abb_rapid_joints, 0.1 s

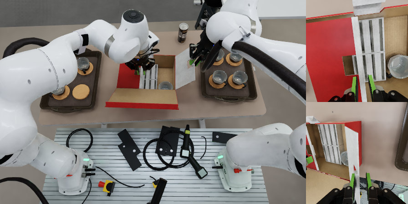R joints 16 -28 1 -136 23 112 13, 382 -211 221, -8 35 -93, -8 -93 -35, 25. L joints -29 -4 -16 -121 -1 119 -39, 379 36 167, 1 -1 -100, -8 -100 1, 24. Camera -151 -9 959, 42 0 -91, -4 -100 -1
T_ROB_R: MoveAbsJ [15.7,-28.0,1.2,-136.2,23.1,112.2,13.2], vmax, fine, tool0;
T_ROB_R: g_MoveTo 24.9;
T_ROB_L: MoveAbsJ [-28.8,-4.0,-16.2,-121.2,-0.7,119.4,-38.7], vmax, fine, tool0;
T_ROB_L: g_MoveTo 23.9;

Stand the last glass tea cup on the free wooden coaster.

T_ROB_R: g_MoveTo 24.2;
T_ROB_L: MoveAbsJ [-30.4,-1.2,-18.2,-118.2,0.7,118.8,-43.1], vmax, fine, tool0;
T_ROB_L: g_MoveTo 23.8;
